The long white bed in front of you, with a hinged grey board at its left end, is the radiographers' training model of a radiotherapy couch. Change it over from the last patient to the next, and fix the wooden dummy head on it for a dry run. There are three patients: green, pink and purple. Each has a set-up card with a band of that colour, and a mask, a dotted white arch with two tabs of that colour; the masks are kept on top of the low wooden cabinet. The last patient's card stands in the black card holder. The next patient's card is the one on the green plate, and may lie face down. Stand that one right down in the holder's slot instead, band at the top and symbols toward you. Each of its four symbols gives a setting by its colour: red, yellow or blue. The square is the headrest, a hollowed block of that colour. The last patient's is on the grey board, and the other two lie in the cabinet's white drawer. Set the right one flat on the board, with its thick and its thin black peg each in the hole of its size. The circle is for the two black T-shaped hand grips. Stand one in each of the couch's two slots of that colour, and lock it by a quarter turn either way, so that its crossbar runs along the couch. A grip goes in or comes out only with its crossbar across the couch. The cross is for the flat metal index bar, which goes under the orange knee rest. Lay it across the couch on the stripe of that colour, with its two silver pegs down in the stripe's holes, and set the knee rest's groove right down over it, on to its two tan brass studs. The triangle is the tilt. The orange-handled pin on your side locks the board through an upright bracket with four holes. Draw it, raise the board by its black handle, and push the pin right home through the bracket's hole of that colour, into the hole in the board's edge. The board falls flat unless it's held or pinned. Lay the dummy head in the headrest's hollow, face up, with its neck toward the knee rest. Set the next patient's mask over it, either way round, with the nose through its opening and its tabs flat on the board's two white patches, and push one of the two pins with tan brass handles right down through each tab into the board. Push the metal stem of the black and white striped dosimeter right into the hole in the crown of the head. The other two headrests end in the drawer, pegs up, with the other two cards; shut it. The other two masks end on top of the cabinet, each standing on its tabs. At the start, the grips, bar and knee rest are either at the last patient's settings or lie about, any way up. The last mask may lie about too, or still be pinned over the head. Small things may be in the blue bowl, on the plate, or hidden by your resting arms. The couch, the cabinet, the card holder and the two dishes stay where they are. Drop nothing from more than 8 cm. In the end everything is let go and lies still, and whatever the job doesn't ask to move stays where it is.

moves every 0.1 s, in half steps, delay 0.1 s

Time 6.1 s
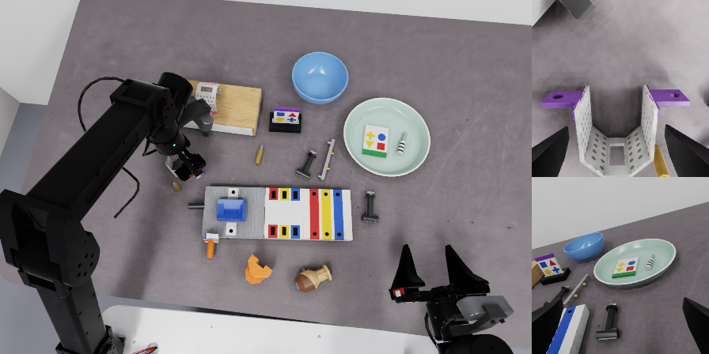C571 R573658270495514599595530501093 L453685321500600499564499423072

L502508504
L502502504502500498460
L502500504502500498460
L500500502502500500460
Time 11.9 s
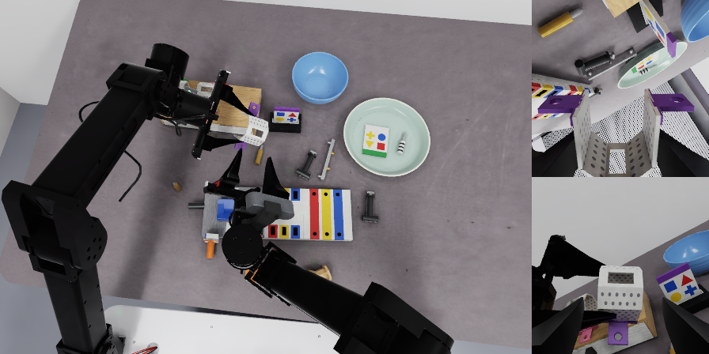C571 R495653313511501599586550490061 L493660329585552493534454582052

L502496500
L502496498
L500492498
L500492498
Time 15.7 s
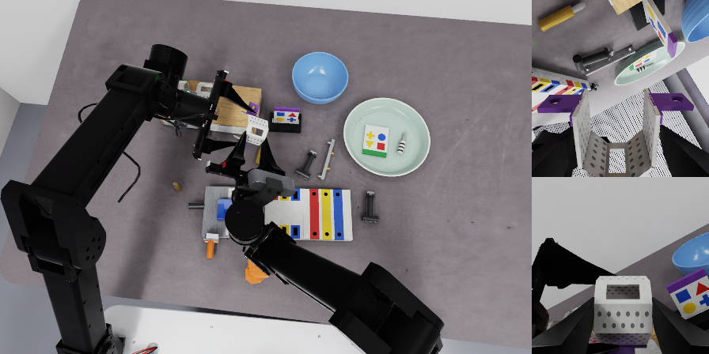C571 R495654323510500600585552492044 L493659329586550494532456584064

hold
L482490502
L464480503
L450474504
L450474502
L448482480
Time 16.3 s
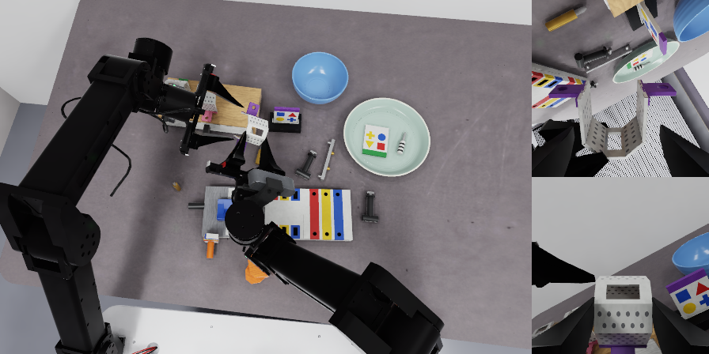C571 R495654323510500600585552492044 L486655330586550494532455584064

L442486461
L444486459
L450486452
L453496442
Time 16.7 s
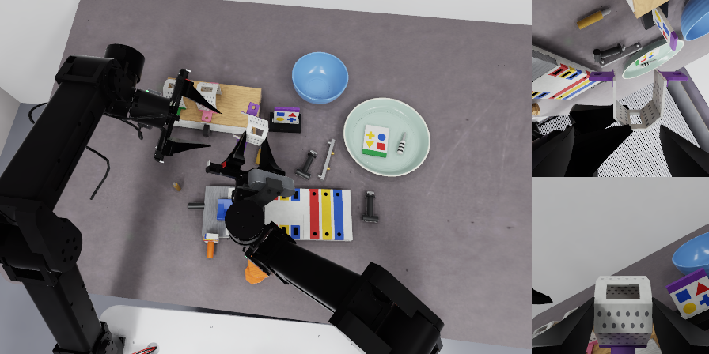C571 R495654323510500600585552492044 L476653324586550494532456584064

L457498442
R497498510491500493490 L457498442
R492498521483498485490 L458500437
R490498523480496484490 L461500439
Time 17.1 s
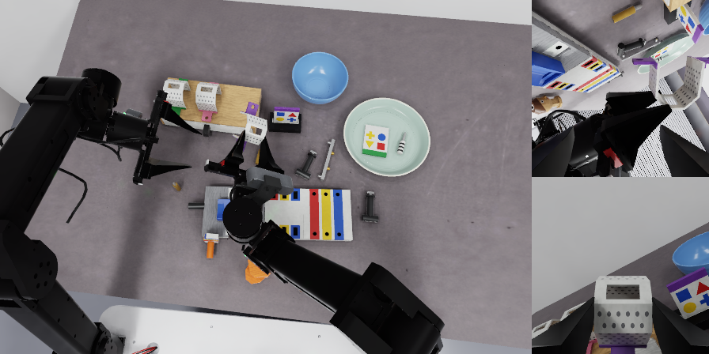C571 R494654324509503600587549491044 L467654313586550494532456584064

R491500529480496484490 L461502439
R489502535478498482490 L460504435
R487502535478498482490 L462504437
R486510543474498478490 L477502462
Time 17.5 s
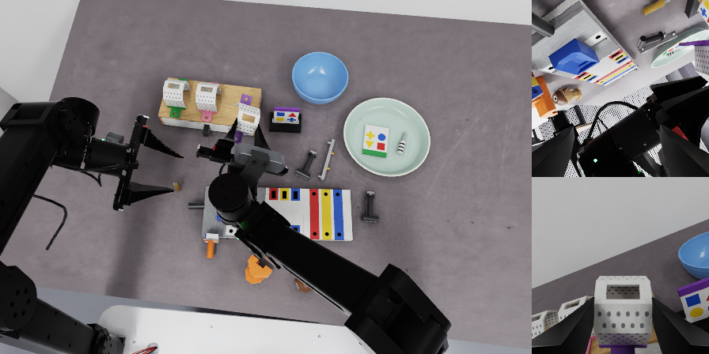C571 R491652330507514599591539488044 L459654301587549494531455584064

R483514554470496475490 L490500483
R483516556467496473490 L499498492
R486520551467496473490 L499498494
R494520529476498480490 L499498494
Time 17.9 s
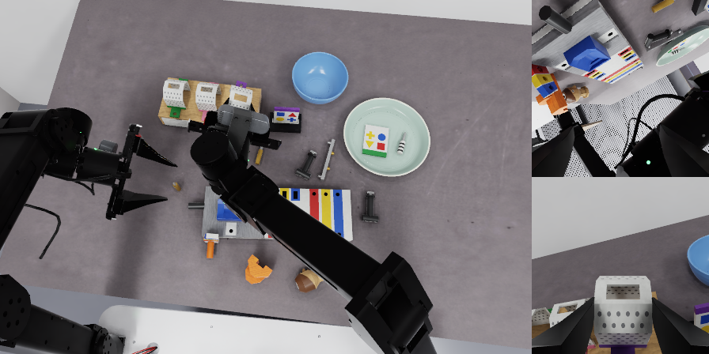C571 R487653342508529595596524485044 L457655299587549494532455583064

R498522522480498482490 L499498494
R494518527482498481490 L499500494
R498518524482498483490
R505522516482500483490
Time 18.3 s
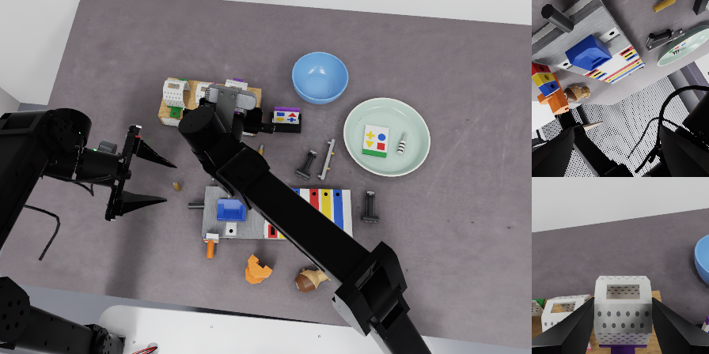C571 R484655347509540591598512485044 L457654298586550494532455583064

R507522513485500485490
R507522509487500487490
R505520508489498489490
R505514506491500493490
